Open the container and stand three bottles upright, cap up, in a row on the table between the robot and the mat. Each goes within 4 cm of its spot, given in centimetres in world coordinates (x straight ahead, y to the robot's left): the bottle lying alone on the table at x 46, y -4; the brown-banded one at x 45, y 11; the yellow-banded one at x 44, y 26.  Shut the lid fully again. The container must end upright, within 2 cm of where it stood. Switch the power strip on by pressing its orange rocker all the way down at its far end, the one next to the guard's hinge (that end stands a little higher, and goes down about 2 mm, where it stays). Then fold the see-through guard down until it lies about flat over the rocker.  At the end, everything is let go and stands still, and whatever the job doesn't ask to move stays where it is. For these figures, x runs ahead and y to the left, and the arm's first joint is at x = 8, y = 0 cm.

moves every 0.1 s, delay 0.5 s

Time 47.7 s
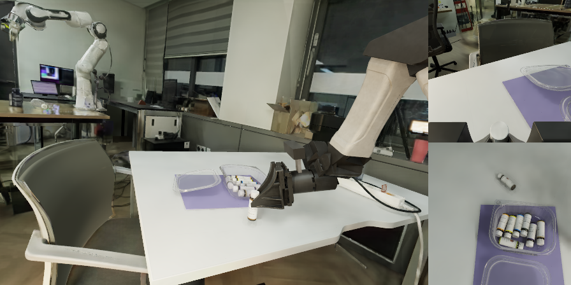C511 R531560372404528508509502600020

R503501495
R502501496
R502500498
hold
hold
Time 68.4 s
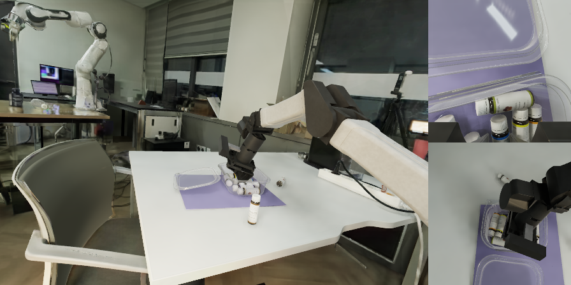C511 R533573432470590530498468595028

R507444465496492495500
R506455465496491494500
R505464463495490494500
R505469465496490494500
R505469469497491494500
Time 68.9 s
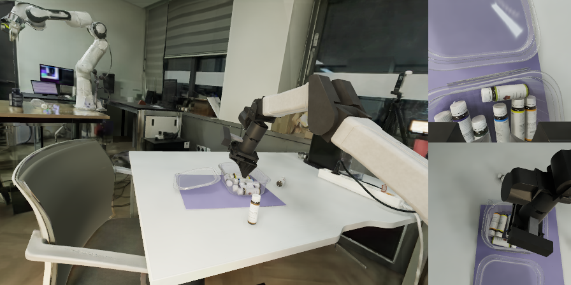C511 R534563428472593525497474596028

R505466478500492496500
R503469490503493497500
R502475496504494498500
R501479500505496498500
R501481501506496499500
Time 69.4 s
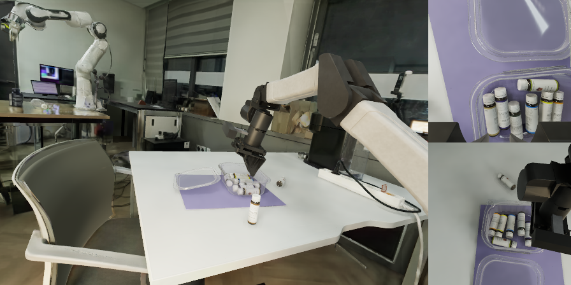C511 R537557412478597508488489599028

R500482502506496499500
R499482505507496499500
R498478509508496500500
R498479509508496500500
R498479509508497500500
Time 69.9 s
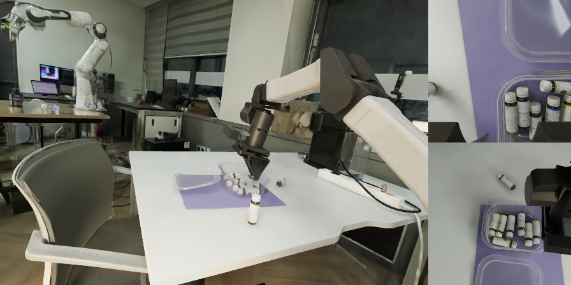C511 R539558405481598499483497599028

R498479509508497500500
R498479509508497500500
R498478510508497500500
R498478510508497500500
R498478510508497500500
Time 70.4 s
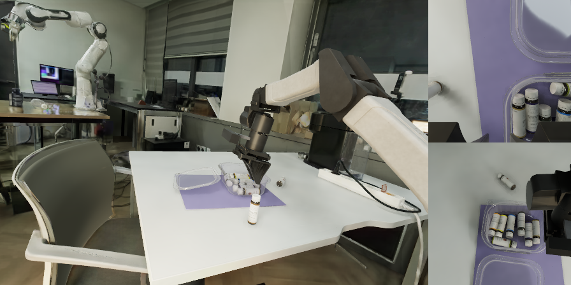C511 R539560403482598496482501598028

R498479509508498500500
R498480509507498500500
R499485508506499500500
R499493507504500500500
R500500505
R500502504
R499503503
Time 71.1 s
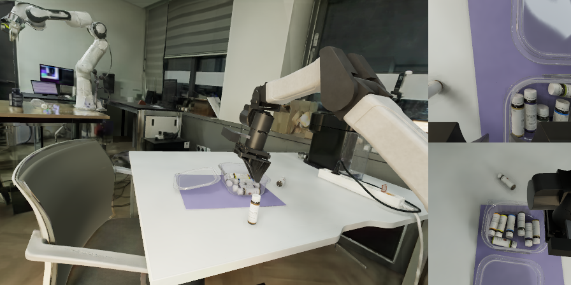C511 R539558403482598498480498598028

R499503501
R500503501
R500502500
R500503499
R500503499
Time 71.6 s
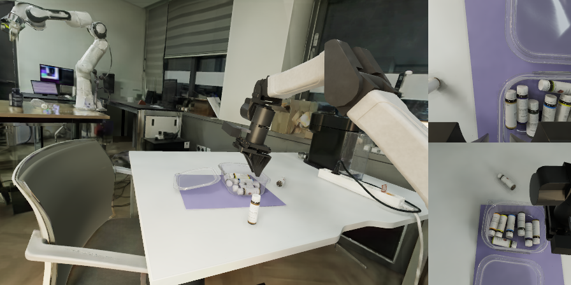C511 R539554404482598502479494598028

R500502499
R500503499
R500503499
R500502499
R500502499
R500506499499501500510
R500511500499501500510
R500517500499502500505
R500522499
R501523497498502500500
R501522497
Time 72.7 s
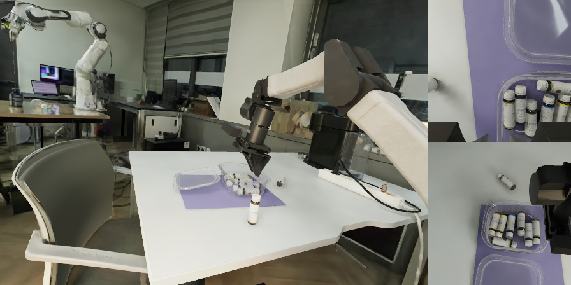C511 R539554405482598503479493598031

R501520498
R501519499
R501520498
R502522497497502499500
R502524496497502499500
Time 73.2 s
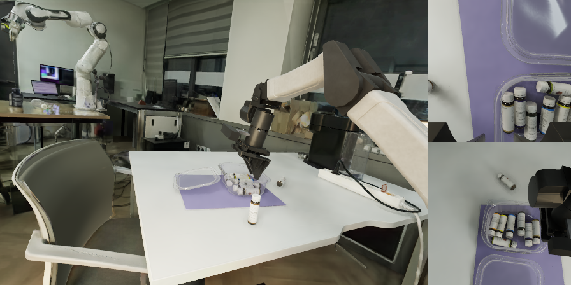C511 R538557406482598504480492598038

R502523495496502499500
R503522494496501499500
R503519494496501498500
R503518494496501498500
R503518493495501498500
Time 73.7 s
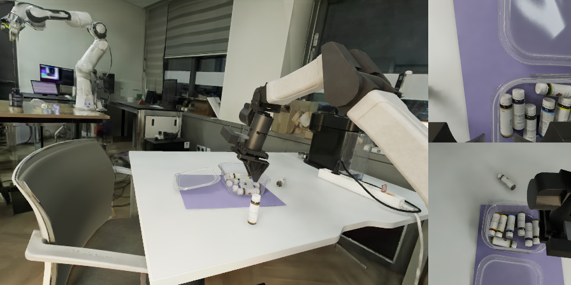C511 R538559407481598506480490598038

R503518493495501499500
R503516494496501499500
R502510495497501499500
R501504498
hold
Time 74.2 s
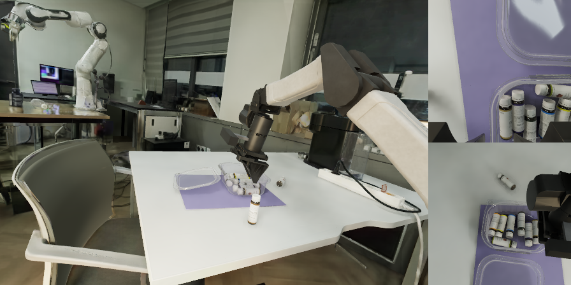C511 R538560407481598507481490598038

hold
hold
R500499501500500500495
R500499501500500500495
R500499501500500500495
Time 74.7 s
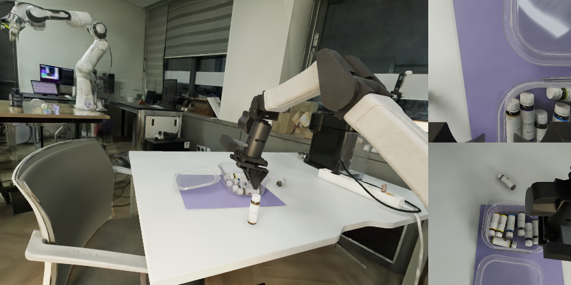C511 R538565405482598503481494598038

R500498501500500500495
R500498501501500500495
R500497501501500500495
R500497501501500500495
R500497501501500500495
R500498501500500500495
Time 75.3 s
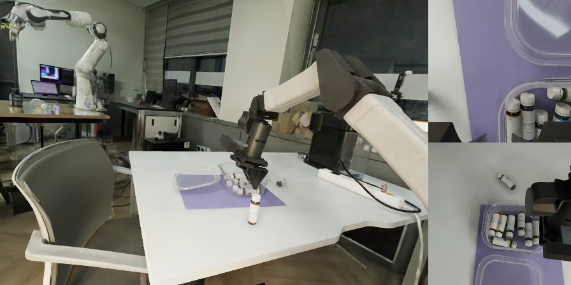C511 R538565405482598503482494598029

R500498501500500500495
R500498500500500500495
R499498500500500500495
R500498499500500500495
R500498499500500500495
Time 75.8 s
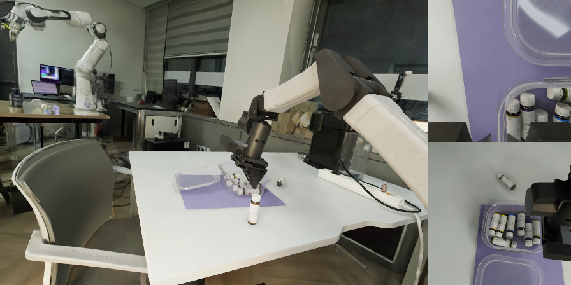C511 R538565405482598503482494598016

R500498499500500500495
R500498499500500500508
hold
hold
hold
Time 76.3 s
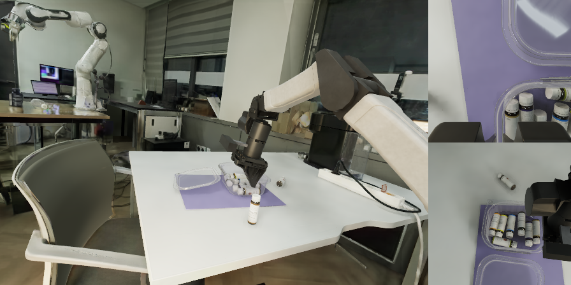C511 R538565405482598503482494598007

hold
hold
R500491499501500501500
R500484498503500502500
R500488495
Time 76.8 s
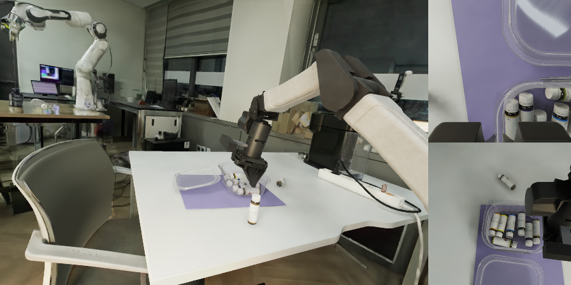C511 R538565405482598503482494598007

R501490494502500501500
R501493493
R501495493500500500500
R501497491
R502499489498500499500
R502499489
R502499489
R502499489
R502499489
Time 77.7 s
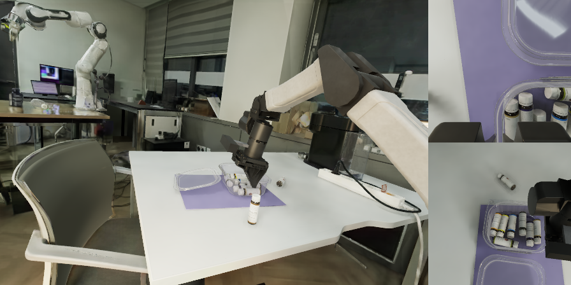C511 R539565405482598505482492598007

R502499489
R501499489
R501499490
R501499491
R501499494
R501499495
R501499496
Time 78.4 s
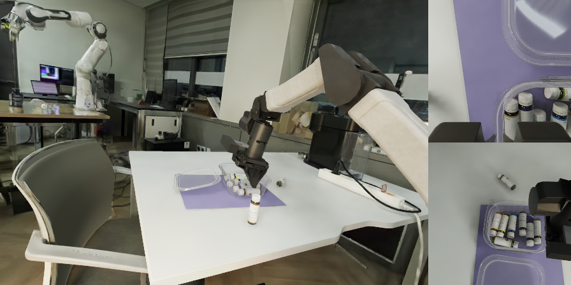C511 R539565404482598505482491598007

R501499497
R501499497
R501499497
R501499498
hold
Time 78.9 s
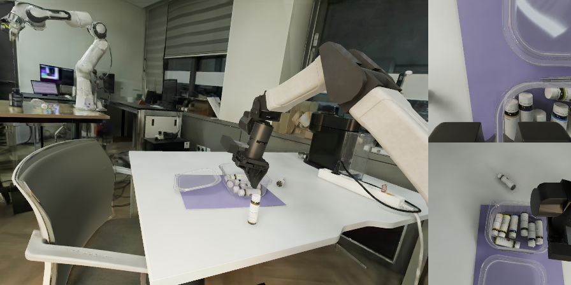C511 R539565403482598505482492598007

hold
hold
hold
hold
hold
R500499502
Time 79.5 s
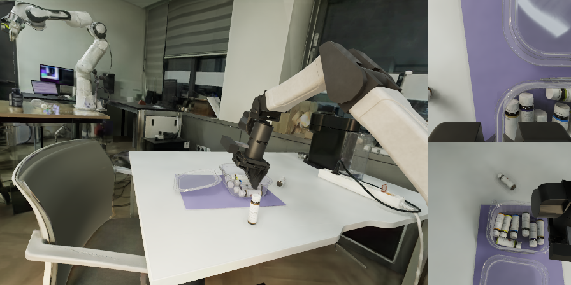C511 R539565402483598503482494598007

hold
R500499502501500501540
R500499502501500501540
R499499504502500501527
R496498510504500502506
R496497511505500502500
R496497511505500502500
R496497511505500502500
R496498510504500502500
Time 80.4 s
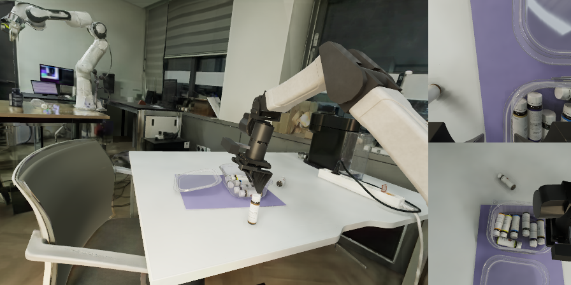C511 R540565399485599499482498598045

R497485508504500502500
R497472507505500502500
R498468507504500502500
R498467507502500501500
R496478519505503501500
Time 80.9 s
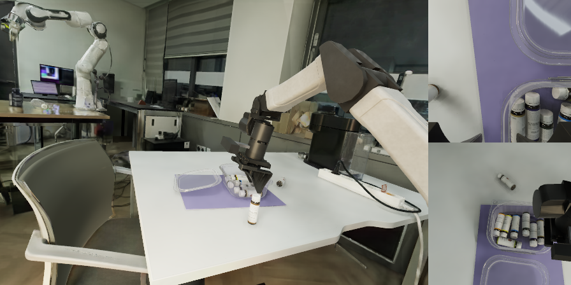C511 R540565400484599501482496598046

R494491528508505501500
R497504522506505500500
R496515529508506500500
R495521536509507500500
R495522537509507500500
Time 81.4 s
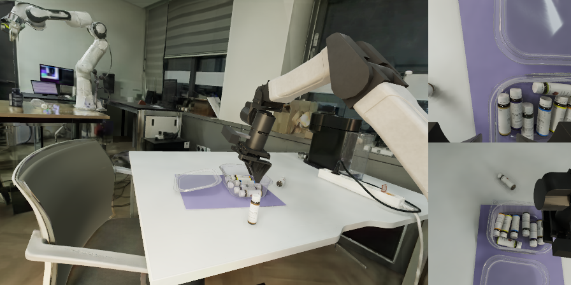C511 R538556405481598508482488598046

R495525537509507500500
R497527531508506500500
R498527529507506499500
R498526526506505499500
R499526523504504499500
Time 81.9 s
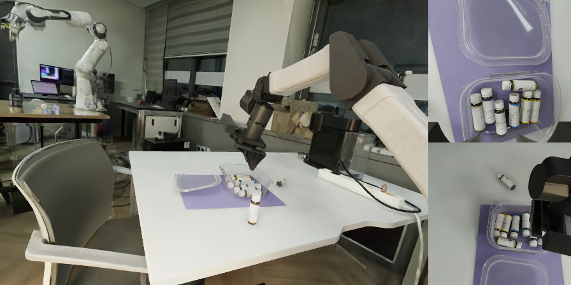C511 R534550415477595523488474596046

R500528517502503498500
R501530513500503498500
R503532510499503497500
R503534509498502497500
R503534509498502497500
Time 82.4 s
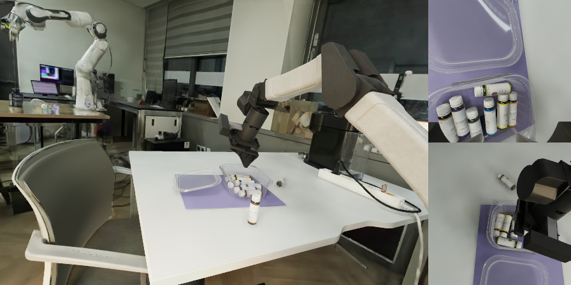C511 R532552426476590536495462592046

R503532508498502497500
R504529506498502497500
R504527504497502497500
R504526503497501498500
R505527502497501497500
